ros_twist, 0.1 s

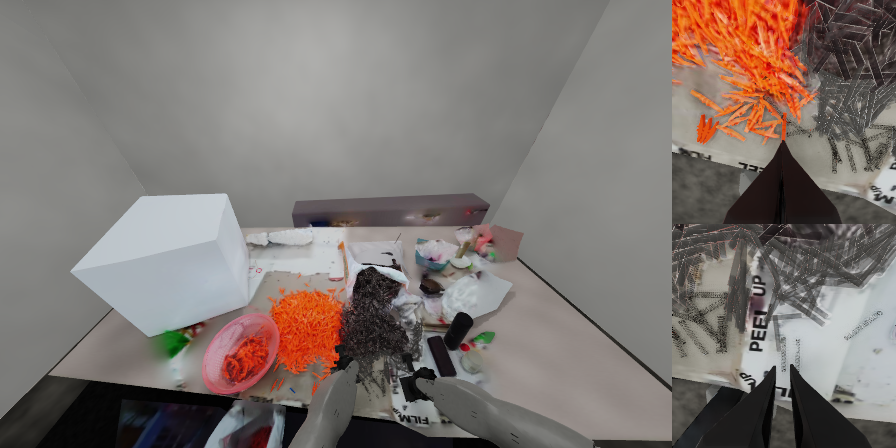R 392 -212 56, 18 2 -98, 13 -99 1, 16. L 430 45 54, 18 3 -98, 19 -98 0, 0. Base. Camera 151 61 1015, 83 1 -56, -1 -100 -2

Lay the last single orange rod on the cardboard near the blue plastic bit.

right_twist: {linear: {x: 0.000, y: 0.000, z: 0.000}, angular: {x: 0.00, y: 0.00, z: 0.00}}
right_gripper: {position: 0.016}
left_twist: {linear: {x: -0.011, y: -0.011, z: -0.018}, angular: {x: -0.08, y: 0.04, z: -0.04}}
left_gripper: {position: 0.030}
cmd_vel: {linear: {x: 0.000, y: 0.000}, angular: {z: 0.00}}
